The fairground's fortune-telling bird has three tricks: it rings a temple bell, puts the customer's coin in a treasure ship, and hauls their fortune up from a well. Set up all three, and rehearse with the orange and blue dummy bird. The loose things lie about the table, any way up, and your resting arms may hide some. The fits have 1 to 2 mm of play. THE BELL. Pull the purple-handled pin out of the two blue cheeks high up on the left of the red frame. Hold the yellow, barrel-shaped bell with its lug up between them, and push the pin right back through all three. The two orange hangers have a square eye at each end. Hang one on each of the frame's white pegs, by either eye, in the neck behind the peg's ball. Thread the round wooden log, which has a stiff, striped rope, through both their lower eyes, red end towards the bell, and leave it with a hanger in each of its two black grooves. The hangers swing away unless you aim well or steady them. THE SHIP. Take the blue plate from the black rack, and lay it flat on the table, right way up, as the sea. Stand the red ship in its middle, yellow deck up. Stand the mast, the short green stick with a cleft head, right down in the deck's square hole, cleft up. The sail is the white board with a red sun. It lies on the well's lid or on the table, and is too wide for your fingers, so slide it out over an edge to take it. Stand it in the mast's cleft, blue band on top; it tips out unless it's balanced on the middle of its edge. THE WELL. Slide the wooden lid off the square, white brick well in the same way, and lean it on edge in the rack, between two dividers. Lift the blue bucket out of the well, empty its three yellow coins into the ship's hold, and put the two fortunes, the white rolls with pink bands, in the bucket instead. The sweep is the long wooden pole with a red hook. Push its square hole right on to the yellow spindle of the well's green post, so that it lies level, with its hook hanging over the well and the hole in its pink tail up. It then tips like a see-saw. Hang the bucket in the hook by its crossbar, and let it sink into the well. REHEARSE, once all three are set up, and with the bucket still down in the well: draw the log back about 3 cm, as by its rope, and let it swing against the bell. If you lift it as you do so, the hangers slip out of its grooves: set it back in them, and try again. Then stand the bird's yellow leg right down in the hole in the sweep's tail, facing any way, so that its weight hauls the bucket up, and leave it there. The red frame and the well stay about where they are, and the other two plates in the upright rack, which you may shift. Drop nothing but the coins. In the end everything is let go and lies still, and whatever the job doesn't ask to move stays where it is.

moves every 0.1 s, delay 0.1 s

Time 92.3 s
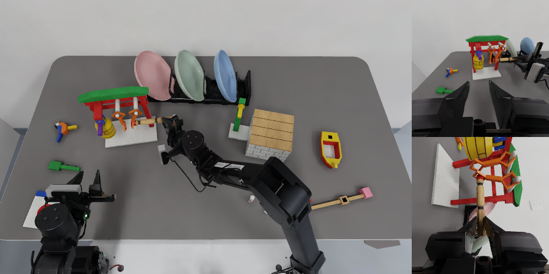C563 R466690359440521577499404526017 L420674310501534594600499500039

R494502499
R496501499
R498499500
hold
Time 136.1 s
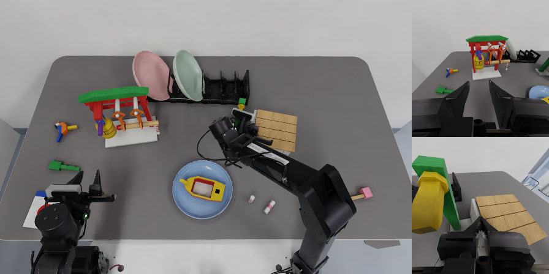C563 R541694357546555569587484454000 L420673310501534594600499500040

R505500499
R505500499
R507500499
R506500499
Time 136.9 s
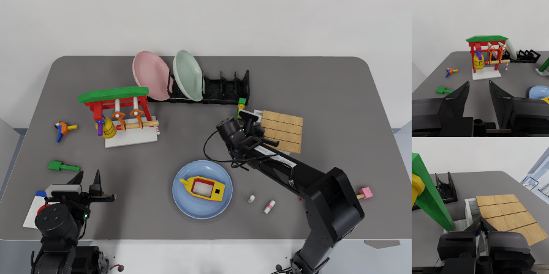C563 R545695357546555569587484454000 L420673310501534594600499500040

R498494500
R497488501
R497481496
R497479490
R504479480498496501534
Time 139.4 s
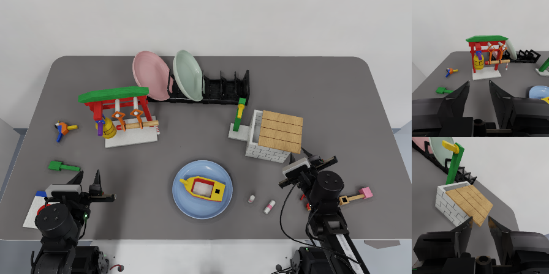C563 R570686328494539592578445529033 L420673310501534594600499500040

R499498495512484483500
R499499496512484483500
R500499497512484483500
R499498498513485483500
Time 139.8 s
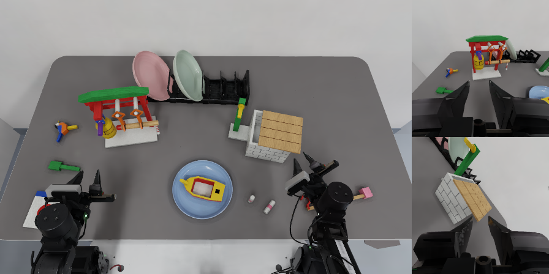C563 R573689326485531594559427533033 L420673310501534594600499500040

R499497498513485482500
R500496499513486482500
R500497499514486482500
R501498497514487481500
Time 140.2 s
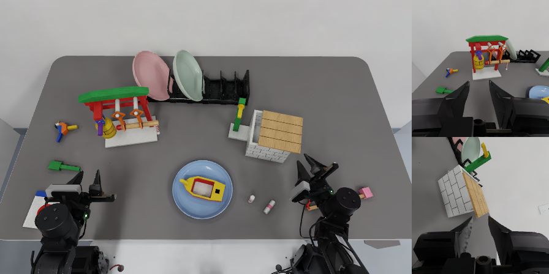C563 R576692325477523595537412530033 L420673310501534594600499500040

R501496496515487480500
R501498495514488481500
R501499494514489481500
R498497495510492487500
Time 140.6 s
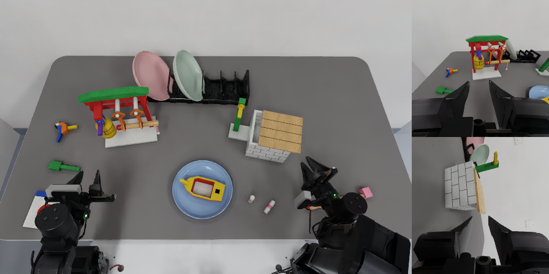C563 R579694325470515594513403520033 L420673310501534594600499500040

R495496500508493490500
R494501503506494492500
R495501502504495494500
R494498503503496497500
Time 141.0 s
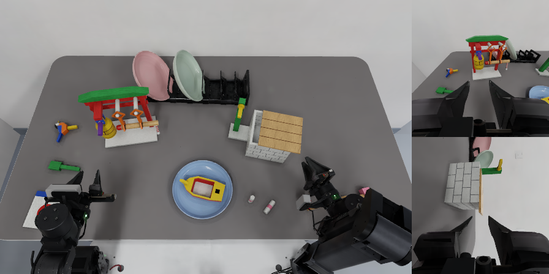C563 R579695325466511593500401512033 L420673310501534594600499500040

R493499504501497499500
R493500505
R496501503
R497502501
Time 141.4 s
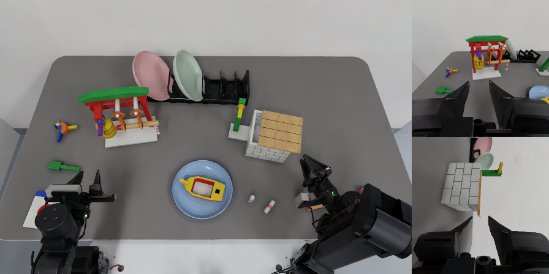C563 R578694327464510593497400509033 L420673310501534594600499500040

R497501499
R497500499
R497500498
R498500498
R498500499
R498500499
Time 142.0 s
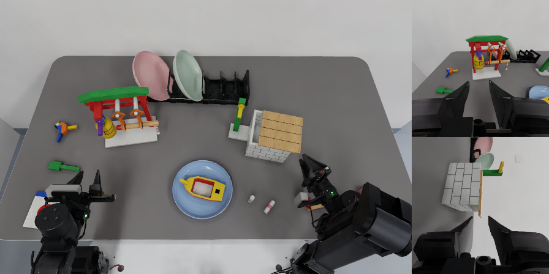C563 R578695328464510593497401510033 L420673310501534594600499500040

hold
hold
hold
hold
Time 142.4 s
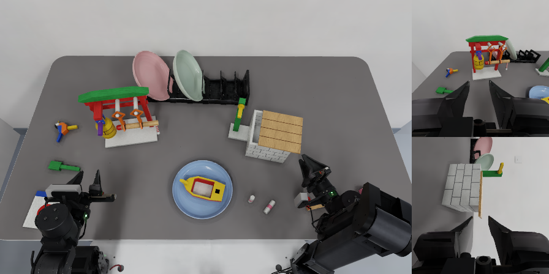C563 R577695327464510593497401510033 L420673310501534594600499500040

R498500504
R496500508
R495501514
R496503517
R498503512
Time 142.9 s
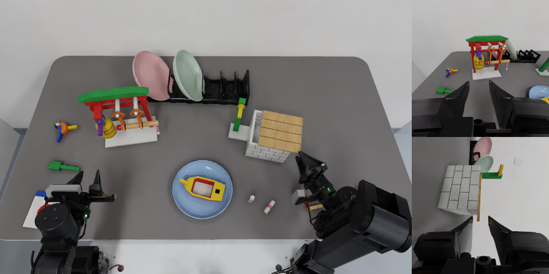C563 R575694331462509592497400509033 L420673310501534594600499500040

R499502510
R499502510
R499502510
R500500508499501501480
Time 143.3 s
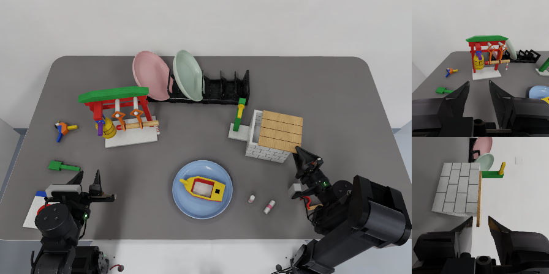C563 R573694335462509592497400509033 L420673310501534594600499500040

R501499507499501501480
R501497504499501501490
R501495502
R502496501
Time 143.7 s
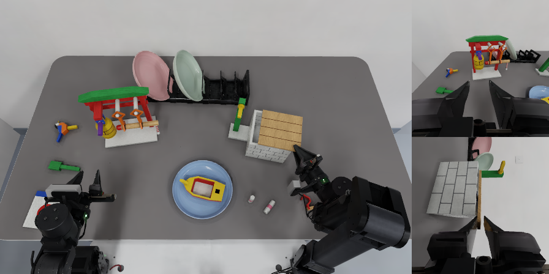C563 R572693336462509592498400509014 L420673310501534594600499500040

R502497501
R502499502
R503500502
R502501501500501499486
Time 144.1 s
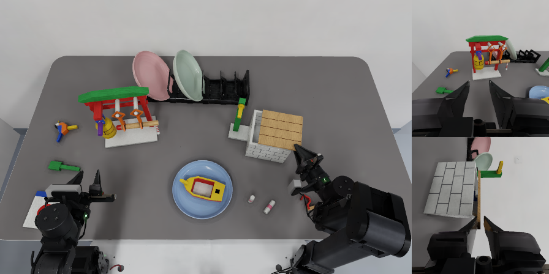C563 R572692336462510592498400510014 L420673310501534594600499500040

R502500501500501499486
R502500501500501499494
R502500501500501499494
R502500501500501499494
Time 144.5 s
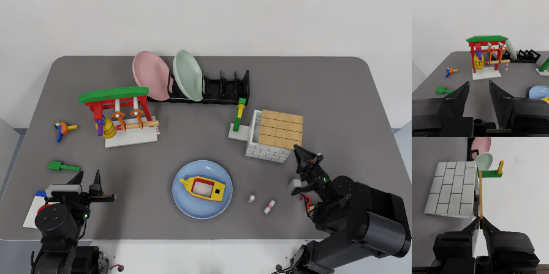C563 R572692336462510592498401510006 L420673310501534594600499500040

hold
hold
hold
hold
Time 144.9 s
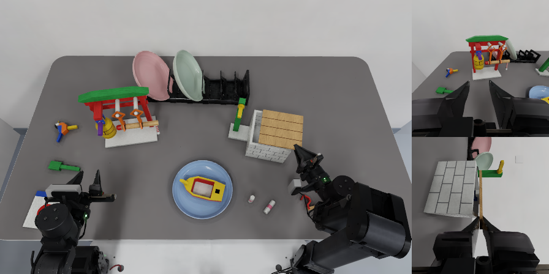C563 R573692337462510592497401510006 L420673310501534594600499500040

hold
R501496501
R501491501
R501483503500500501494
R501478504
R502478509496501506494
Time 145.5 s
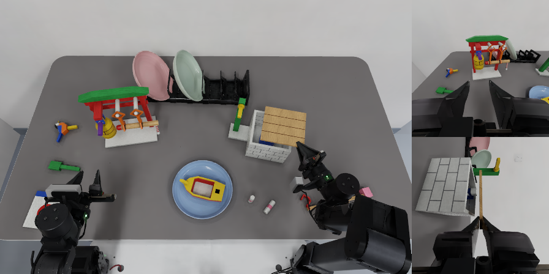C563 R574687338464510593497400509006 L420673310501534594600499500040

R501480513493502510494
R499485519488504515494
R497489523485505519494
R496493525483507523494
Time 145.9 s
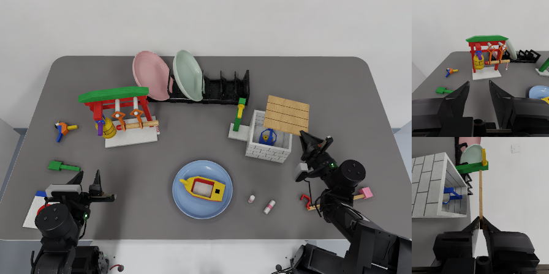C563 R574679343466514593510402518006 L420673310501534594600499500040

R495495525482509525494
R493494525482510526494
R492492525482510526494
R490491525482511526494
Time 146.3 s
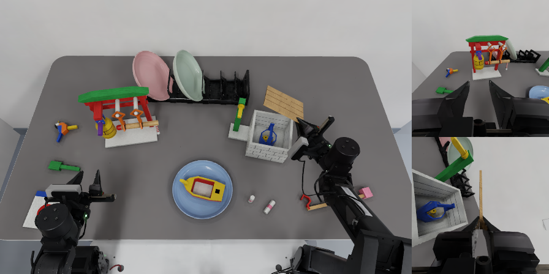C563 R571676353471527592540416537006 L420673310501534594600499500040

R489490524482512525494
R488489523483512524494
R487489523483513524494
R484489523482514523494
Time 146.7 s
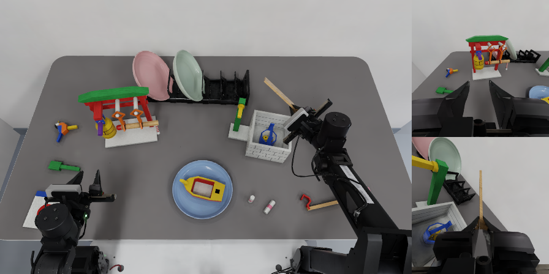C563 R567672362475541588567442546006 L420673310501534594600499500040

R481489523482515522494
R476490522481516521494
R472491522480516520494
R467493522480517518494
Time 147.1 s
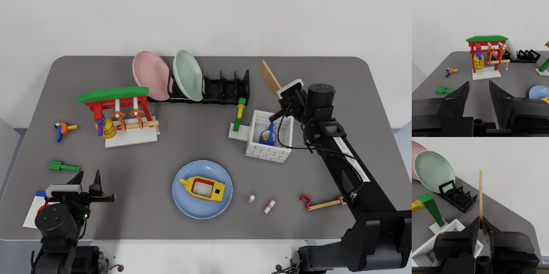C563 R558668372479556580587473541006 L420673310501534594600499500040

R463495522480518517494
R460499523481519518494
R460501524482520519494
R463505522484520518494
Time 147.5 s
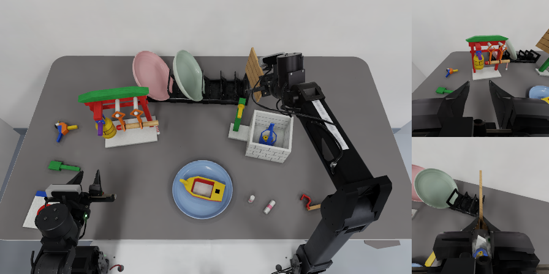C563 R543665381483571568597501524006 L420673310501534594600499500040

R466509520486519517494
R475512516490515513494
R483514513493512510494
R491510510496507506494
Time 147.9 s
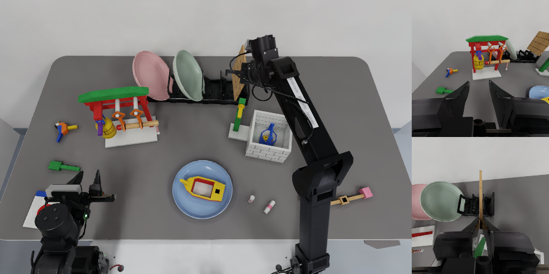C563 R531669389482579559598521502006 L420673310501534594600499500040

R495507508499504503494
R497503505
R497500504
R497499504
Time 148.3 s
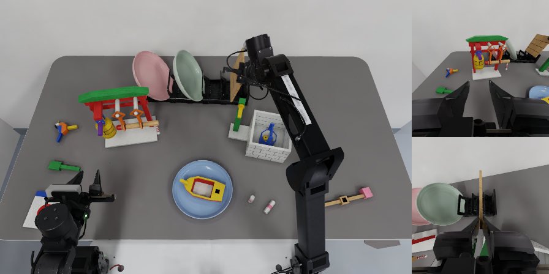C563 R530671390483580557597524495006 L420673310501534594600499500040

R497499504
R497498504
R497498504
R497498504
R499499503
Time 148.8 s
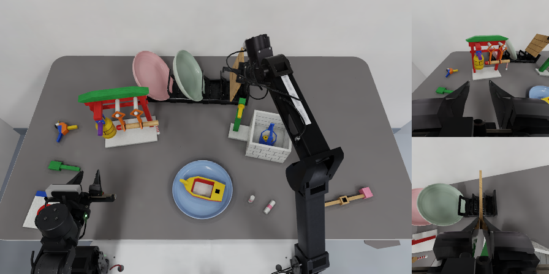C563 R530671391483580558597524496006 L420673310501534594600499500040

hold
hold
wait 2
R500502503
R500504506
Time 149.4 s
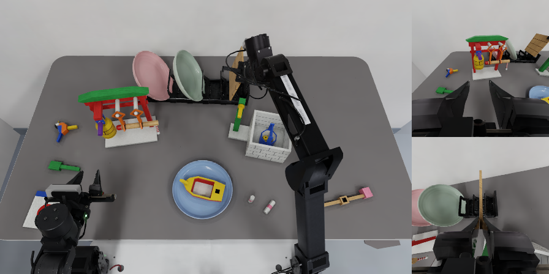C563 R529671391482579558597525496006 L420673310501534594600499500040

R501509509
R502511510
R502508507
R501507504
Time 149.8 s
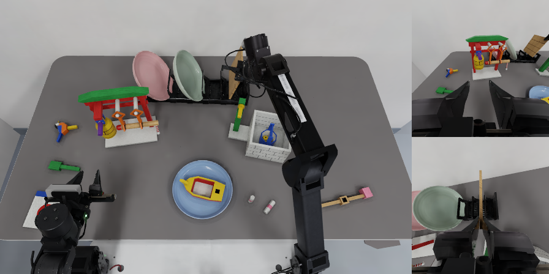C563 R530674395483579558597525495006 L420673310501534594600499500040

R500507504
R500508505
R501510504
R500508502
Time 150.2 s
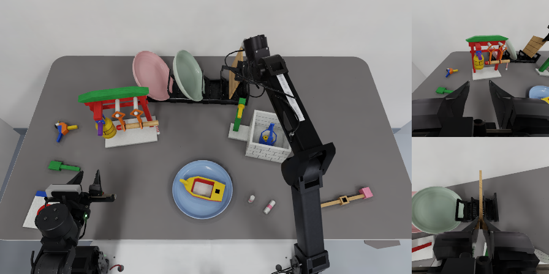C563 R530676397483579559597524495006 L420673310501534594600499500040

R500507502
R499507502
R499507502
R499505501
